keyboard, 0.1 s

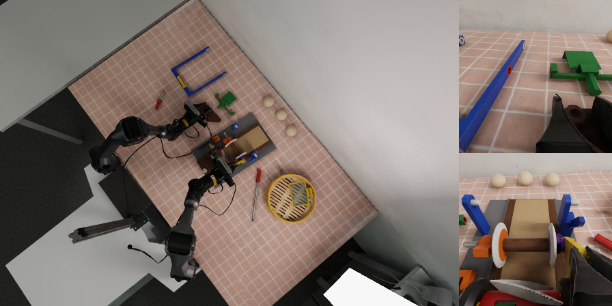R 27 1303 137, 72 50 48, 56 0 -83, 8. L -107 1378 426, 71 28 64, 67 -1 -74, 36. Camera 1400, 0 99 14, 100 0 0

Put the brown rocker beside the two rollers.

R> x8 L> f1 x4
